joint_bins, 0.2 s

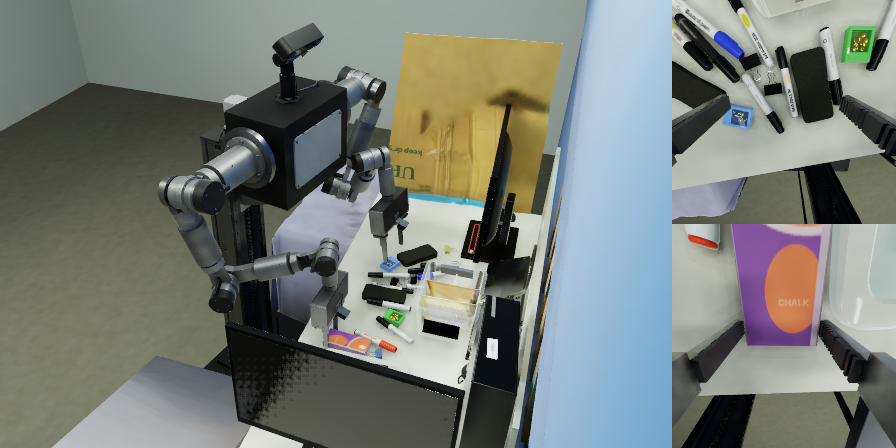R joints 101 -102 -116 -94 -6 109 16, 284 -121 22, 1 1 -100, 17 -99 -1, 62. L joints -80 -113 156 -127 38 135 -37, 322 171 152, 15 1 -99, 0 -100 0, 92. Torso joints 666. Base. Camera 981 -1210 1285, -44 70 -56, 85 53 0

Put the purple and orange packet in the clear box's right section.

127 128 128 129 128 126 128 153 128 128 128 128 128 128 128 255 128 128 128 128
